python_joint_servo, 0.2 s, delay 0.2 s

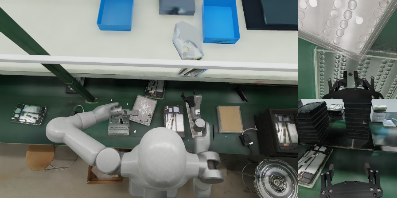R joints -22 8 2 -121 7 25 7, 459 -217 198, 95 15 -29, 16 -99 1, 71. L joints -83 58 129 -107 -39 44 -23, 292 279 14, 0 0 -100, -98 -21 0, 16. Camera 61 46 1282, 30 2 -95, 4 -100 -1
right.servo_j([-0.389, 0.144, 0.043, -2.116, 0.117, 0.445, 0.129])
right.gripper.move(0.071)
left.servo_j([-1.455, 1.008, 2.246, -1.864, -0.683, 0.777, -0.395])
left.gripper.move(0.016)

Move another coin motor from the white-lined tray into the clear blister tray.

left.servo_j([-1.566, 1.022, 2.233, -1.962, -0.676, 0.856, -0.483])
left.gripper.move(0.015)
